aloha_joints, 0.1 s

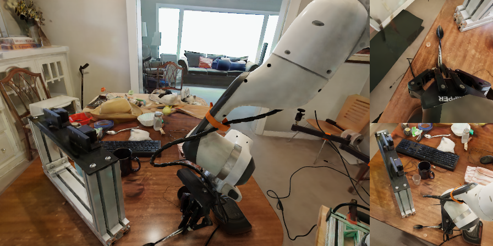R joints 12 20 6 -141 91 157 39, 444 176 22, 16 49 -86, 95 -32 -1, 13. Camera 240 495 572, 54 -72 -44, -77 -63 8
[0.203, 0.349, 0.110, -2.462, 1.588, 2.738, 0.674, 0.16]

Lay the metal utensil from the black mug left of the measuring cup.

[0.199, 0.389, 0.113, -2.413, 1.634, 2.732, 0.641, 0.34]
